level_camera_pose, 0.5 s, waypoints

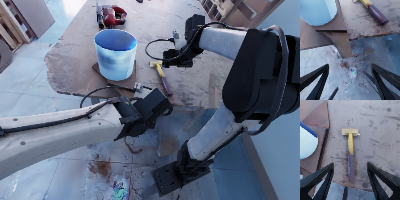R 172 381 534, -14 83 53, 97 0 25, 79. L 28 450 303, 2 73 69, 99 8 -11, 98. Camera 522, 14 77 63, 98 -18 0
R543595384486583553597500525079 L507613326502573569599508489098

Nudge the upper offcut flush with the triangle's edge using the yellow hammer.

R544595380486585550597500526079 L504605328496566575600502503098
